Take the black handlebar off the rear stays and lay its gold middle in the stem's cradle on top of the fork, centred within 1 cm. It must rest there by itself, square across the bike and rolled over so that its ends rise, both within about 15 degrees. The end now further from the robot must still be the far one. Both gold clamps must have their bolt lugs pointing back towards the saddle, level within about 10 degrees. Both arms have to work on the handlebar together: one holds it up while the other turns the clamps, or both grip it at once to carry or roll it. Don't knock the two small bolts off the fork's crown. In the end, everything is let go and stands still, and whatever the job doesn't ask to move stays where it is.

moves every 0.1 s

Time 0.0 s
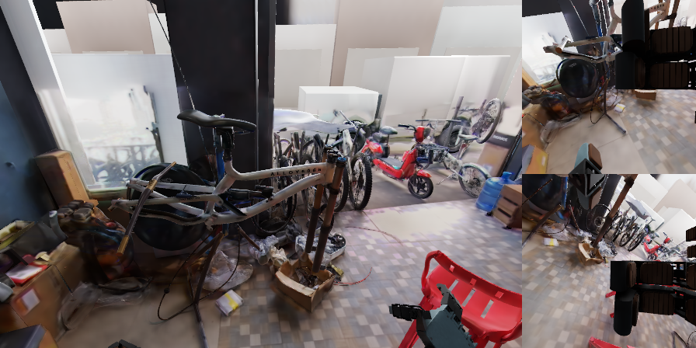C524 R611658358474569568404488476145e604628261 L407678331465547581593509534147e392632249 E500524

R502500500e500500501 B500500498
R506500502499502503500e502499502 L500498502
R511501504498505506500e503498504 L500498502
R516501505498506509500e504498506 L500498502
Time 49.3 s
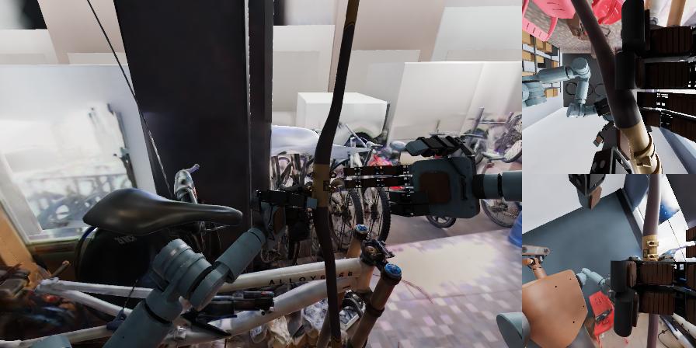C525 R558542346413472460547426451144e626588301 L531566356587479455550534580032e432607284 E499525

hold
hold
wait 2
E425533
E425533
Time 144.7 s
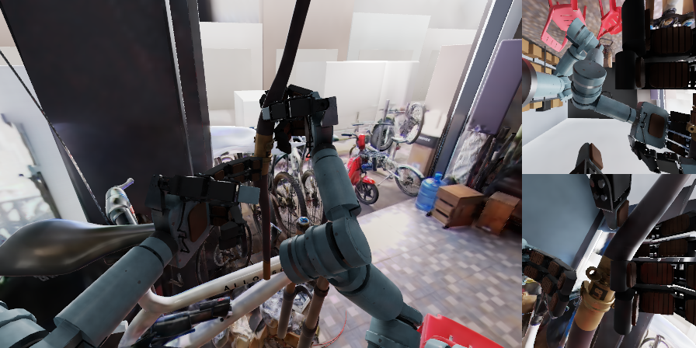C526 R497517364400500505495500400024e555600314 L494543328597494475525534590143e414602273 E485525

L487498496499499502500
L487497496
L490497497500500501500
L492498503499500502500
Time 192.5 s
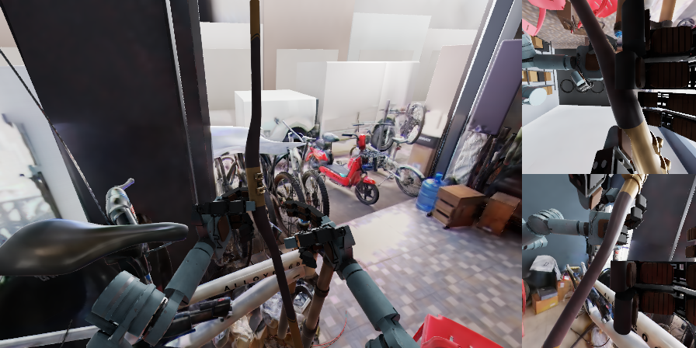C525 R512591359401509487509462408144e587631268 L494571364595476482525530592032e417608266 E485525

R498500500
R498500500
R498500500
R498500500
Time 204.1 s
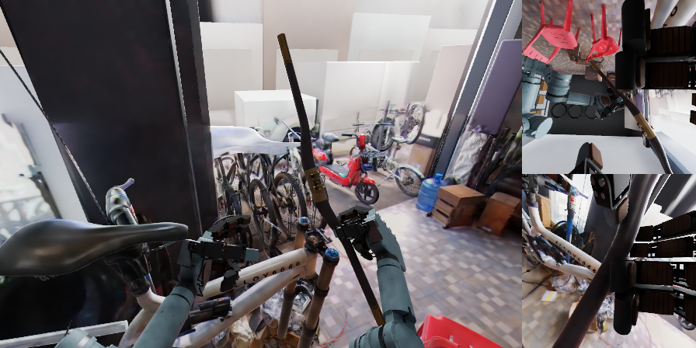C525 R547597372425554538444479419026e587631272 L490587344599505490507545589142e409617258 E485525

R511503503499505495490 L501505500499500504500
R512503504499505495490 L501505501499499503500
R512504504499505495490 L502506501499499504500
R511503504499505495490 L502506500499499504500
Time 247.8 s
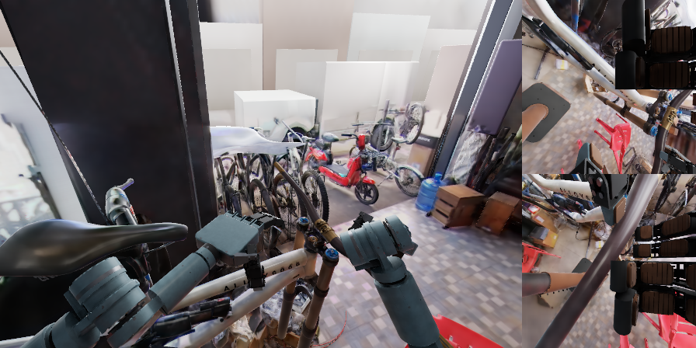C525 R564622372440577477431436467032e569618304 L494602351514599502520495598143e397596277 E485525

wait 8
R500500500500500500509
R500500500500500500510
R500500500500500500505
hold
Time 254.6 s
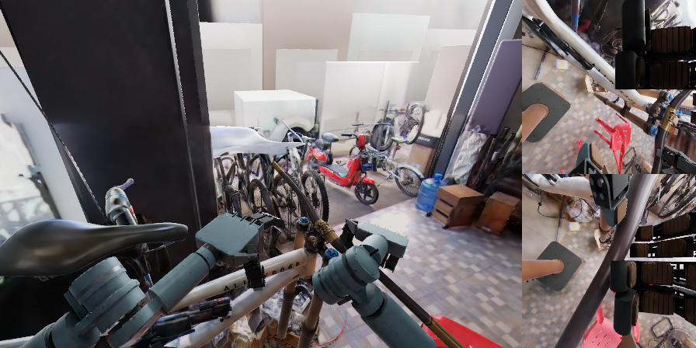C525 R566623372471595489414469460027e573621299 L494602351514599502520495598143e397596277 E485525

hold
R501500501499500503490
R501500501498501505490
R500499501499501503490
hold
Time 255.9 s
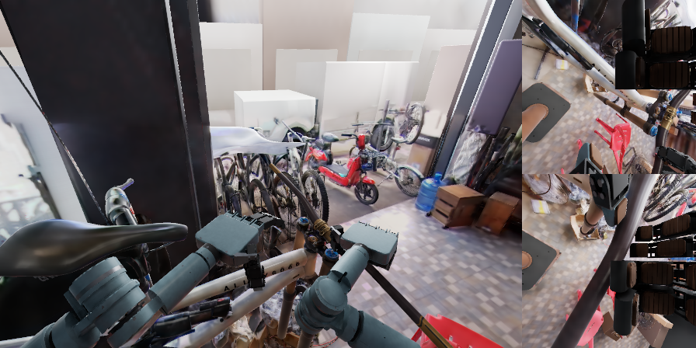C525 R564621372498600503408500461026e573622297 L494602351514599502520495598143e397596277 E485525

R499500499502501495490
hold
hold
hold
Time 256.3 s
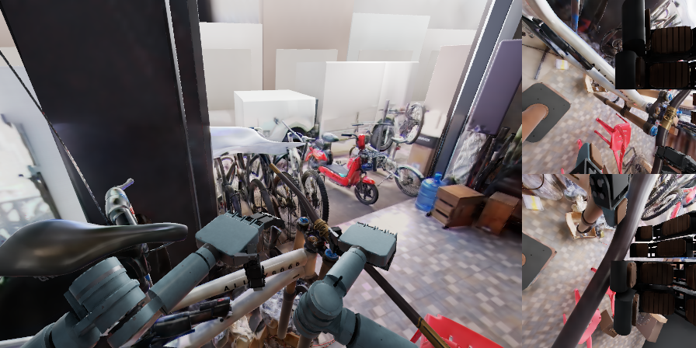C525 R564621372503600505408505462026e573622297 L494602351514599502520495598143e397596277 E485525

hold
R501499500
R501499501499499500490
hold
R501499500
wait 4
R500499500500499499514
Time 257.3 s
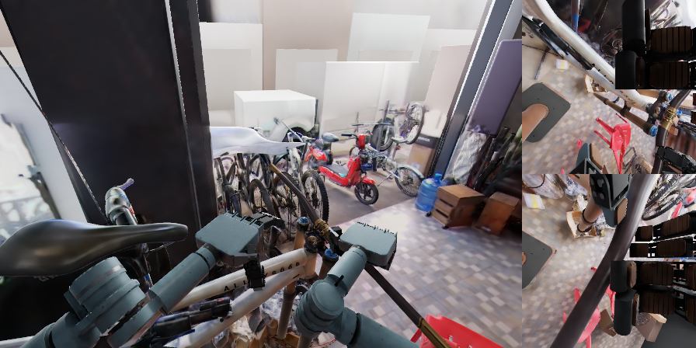C525 R564621372503600504408505461026e573622297 L494602351514599502520495598143e397596277 E485525

hold
hold
R500500500500500500491
R500500500500500500489
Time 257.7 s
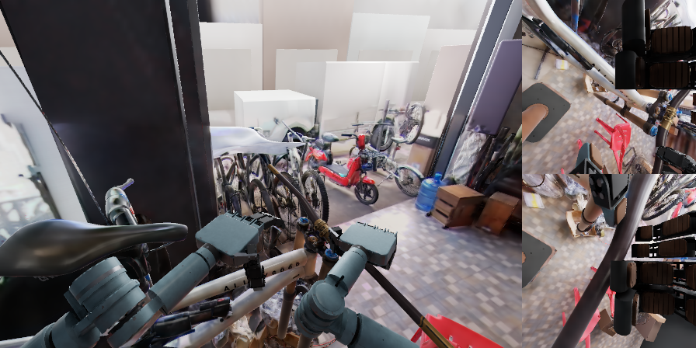C525 R564621372503600504408505460028e573622297 L494602351514599502520495598143e397596277 E485525

hold
hold
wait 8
R500500500500500500505
R500500500500500500505
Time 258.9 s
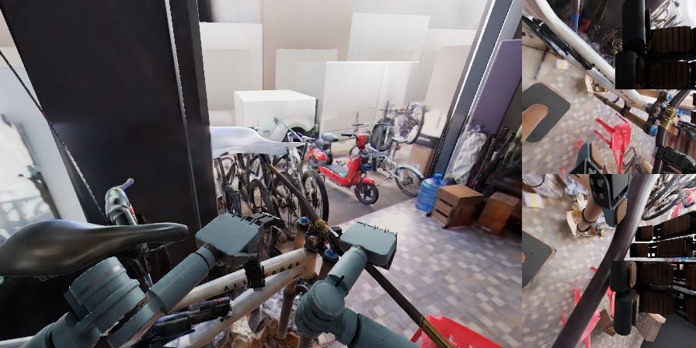C525 R564621372503600504408505461027e573622297 L494602351514599502520495598143e397596277 E485525

hold
hold
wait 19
R500500500500500500508
R500500500500500500508
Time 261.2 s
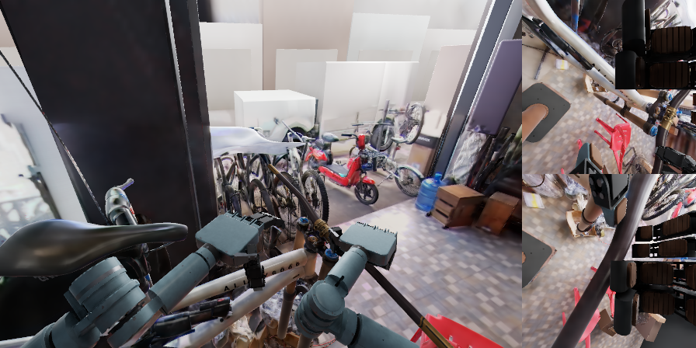C525 R564621372503600504408505461030e573622297 L494602351514599502520495598143e397596277 E485525

hold
hold
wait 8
R500499500500500500506
R500499500500500500506
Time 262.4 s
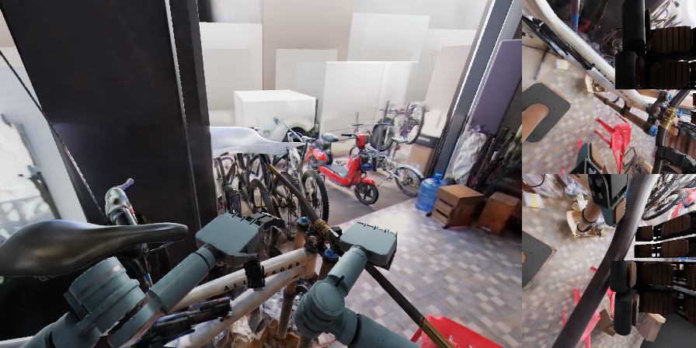C525 R564621372503600504408505461035e573622297 L494602351514599502520495598143e397596277 E485525

hold
hold
hold
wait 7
R500500500500500500513
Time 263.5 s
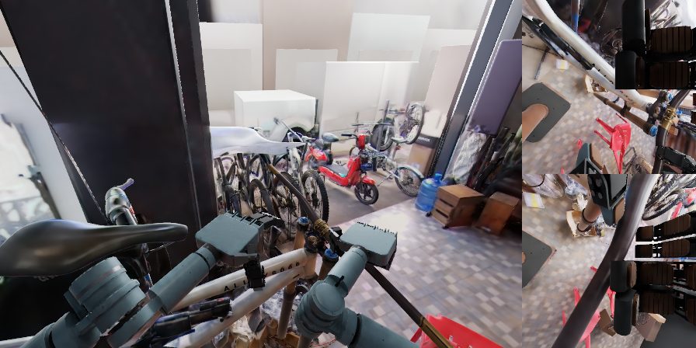C525 R564621372503600504408505461036e573622297 L494602351514599502520495598143e397596277 E485525

R500500500500500500513
R500500500500500500505
hold
hold
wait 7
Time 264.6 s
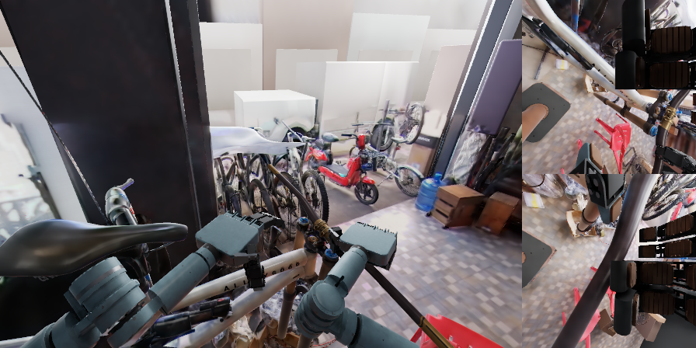C525 R564621372503600504408505461047e573622297 L494602351514599502520495598143e397596277 E485525

R500500500500500500527
R500500500500500500527
R500499500500500500511
hold
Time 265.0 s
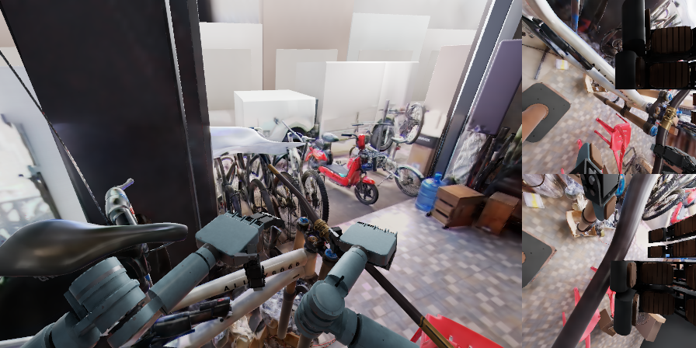C525 R564621372503600504408505461073e573622297 L494602351514599502520495598143e397596277 E485525

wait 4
R498499495
R496497489
R497498492
R497497493
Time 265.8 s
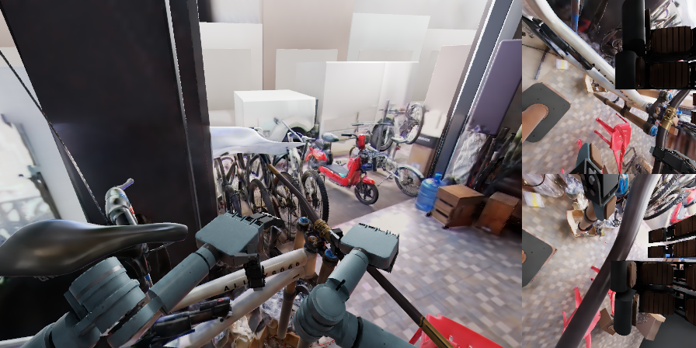C525 R564620369504600504408505461073e573623296 L494602351514599502520495598143e397596277 E485525

R496494489
R496493488
R497496493
R497495494
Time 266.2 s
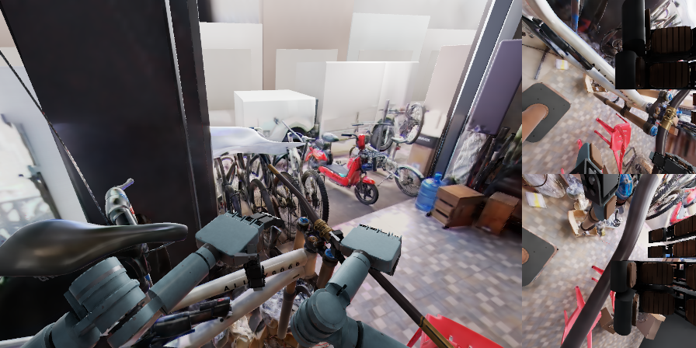C525 R562618365504600504408505461073e571623295 L494602351514599502520495598143e397596277 E485525

R497492491
R497492490
R497492490
R497494493
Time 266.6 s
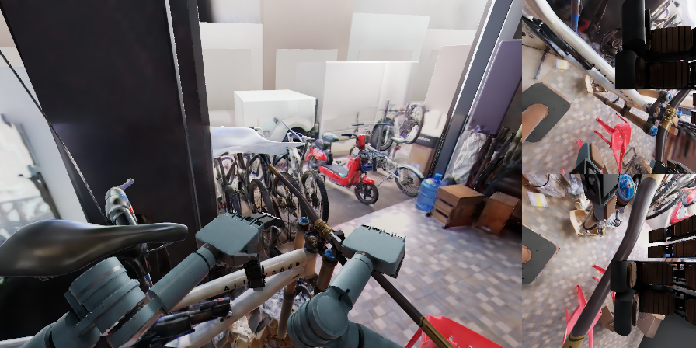C525 R561614361504600504408505461073e569622294 L494602351514599502520495598143e397596277 E485525

R498493493
R499490491
R498490491
R498490491
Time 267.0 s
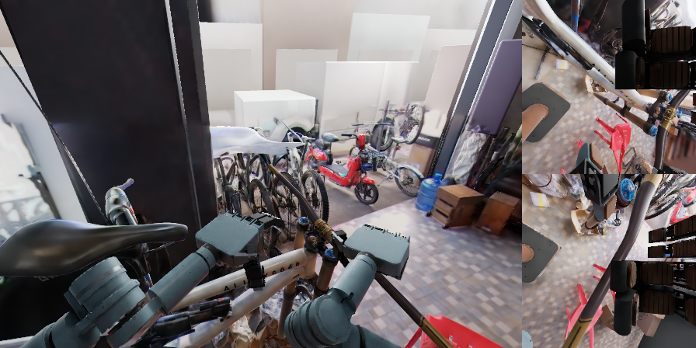C525 R561611357504600504408505461073e568622294 L494602351514599502520495598143e397596277 E485525

R498490491
R498493495
R499492496
R500489494
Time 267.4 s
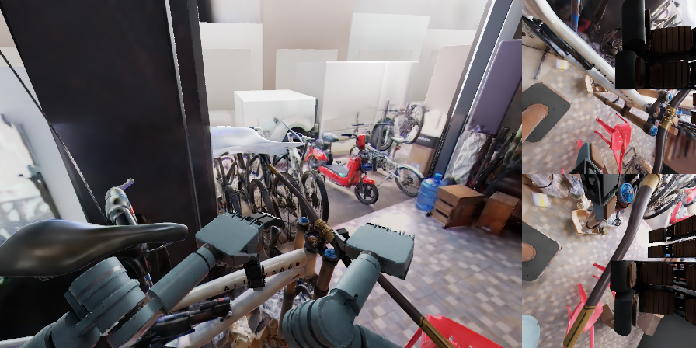C525 R560607354504600504408505461073e566621295 L494602351514599502520495598143e397596277 E485525

R500488493
R499492495
R499497499
hold
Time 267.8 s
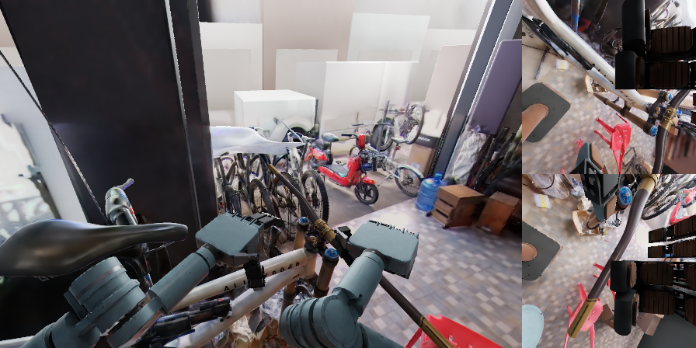C525 R560605353504600504408505461073e564620296 L494602351514599502520495598143e397596277 E485525

hold
hold
hold
hold
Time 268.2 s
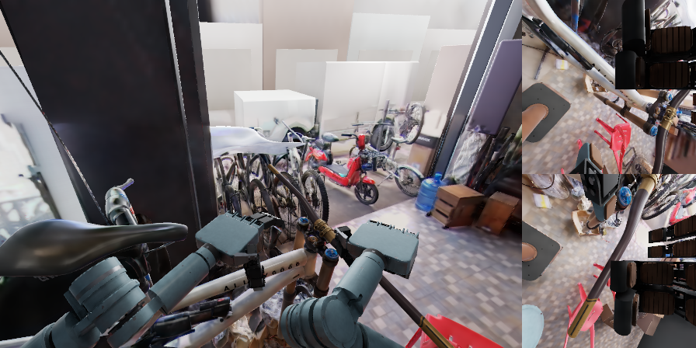C525 R560604353504600504408505461073e564620296 L494602351514599502520495598143e397596277 E485525

hold
hold
hold
hold
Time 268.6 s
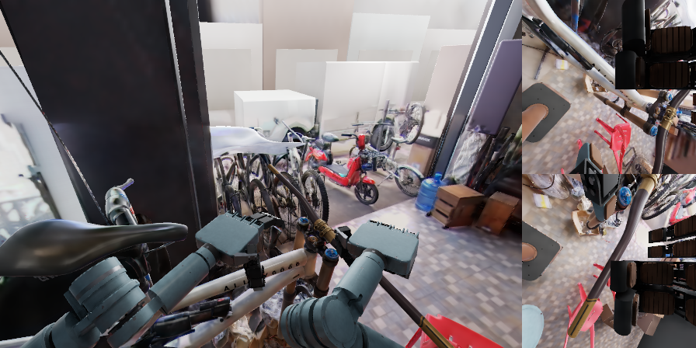C525 R560604353504600504408505461073e564620296 L494602351514599502520495598143e397596277 E485525

hold
hold
hold
hold
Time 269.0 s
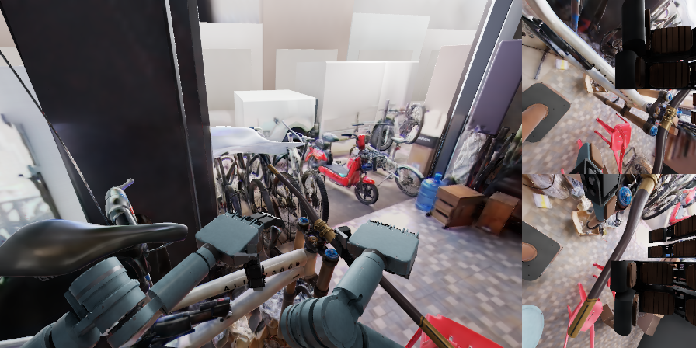C525 R560604353504600504408505461073e564620296 L494602351514599502520495598143e397596277 E485525

done
